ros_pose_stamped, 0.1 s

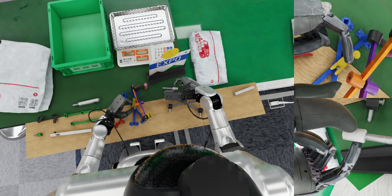R 386 -167 106, -11 33 -94, 99 -5 -14, 14, tips 63 144 97, 66 139 130, 26 100 80, 23 99 84, 8 124 87. L 334 68 82, 5 -92 -40, -92 -20 34, 26, tips 40 -133 112, 23 -137 146, -11 -109 87, -17 -111 85, -26 -133 88. Camera 155 10 1008, 22 -3 -98, -13 -99 0
right_pose: {position: {x: 0.3859, y: -0.1667, z: 0.1062}, orientation: {x: -0.722, y: -0.668, z: -0.073, w: 0.164}}
right_gripper: {position: 0.0136}
right_thumb: {thumb_x: 0.0628, thumb_y: 0.1438, thumb_z: 0.0967}
right_index: {index_x: 0.0660, index_y: 0.1394, index_z: 0.1303}
right_middle: {middle_x: 0.0261, middle_y: 0.1004, middle_z: 0.0805}
right_ring: {ring_x: 0.0225, ring_y: 0.0988, ring_z: 0.0839}
right_little: {little_x: 0.0084, little_y: 0.1241, little_z: 0.0874}
left_pose: {position: {x: 0.3343, y: 0.0682, z: 0.0822}, orientation: {x: 0.705, y: -0.450, z: 0.321, w: 0.446}}
left_gripper: {position: 0.0263}
left_thumb: {thumb_x: 0.0399, thumb_y: -0.1326, thumb_z: 0.1124}
left_index: {index_x: 0.0226, index_y: -0.1372, index_z: 0.1457}
left_middle: {middle_x: -0.0111, middle_y: -0.1088, middle_z: 0.0867}
left_ring: {ring_x: -0.0172, ring_y: -0.1113, ring_z: 0.0849}
left_little: {little_x: -0.0262, little_y: -0.1327, little_z: 0.0881}

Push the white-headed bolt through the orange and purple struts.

right_pose: {position: {x: 0.3756, y: -0.1117, z: 0.0927}, orientation: {x: -0.639, y: -0.748, z: -0.031, w: 0.174}}
right_gripper: {position: 0.0000}
right_thumb: {thumb_x: 0.0629, thumb_y: 0.1436, thumb_z: 0.0970}
right_index: {index_x: 0.0660, index_y: 0.1392, index_z: 0.1303}
left_pose: {position: {x: 0.3343, y: 0.0682, z: 0.0822}, orientation: {x: 0.705, y: -0.450, z: 0.320, w: 0.446}}
left_gripper: {position: 0.0303}
left_thumb: {thumb_x: 0.0397, thumb_y: -0.1329, thumb_z: 0.1119}
left_index: {index_x: 0.0226, index_y: -0.1368, index_z: 0.1456}
left_middle: {middle_x: -0.0111, middle_y: -0.1088, middle_z: 0.0866}
